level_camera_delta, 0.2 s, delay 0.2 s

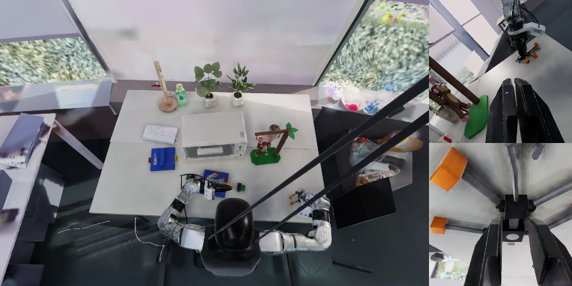R 418 1123 301, 11 94 32, -94 0 33, 19. L 57 993 304, 100 1 -2, -2 63 -78, 0. Camera 1137, -1 88 47, 100 1 0

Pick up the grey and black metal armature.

R498498501500499500481 L485536516481480481500
